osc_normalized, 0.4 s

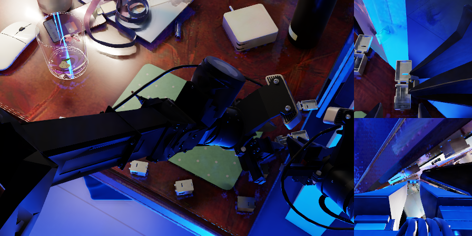R 368 -202 30, 81 41 -42, -22 88 43, 17. L 381 -167 26, 21 -78 -59, -97 -25 -1, 30. Camera 0 1 704, 52 -2 -85, 1 -100 3

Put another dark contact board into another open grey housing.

[0.001, 0.000, 0.002, -0.001, 0.000, -0.005, 0.72, 0.007, -0.024, -0.056, 0.000, 0.000, 0.000, 0.31]
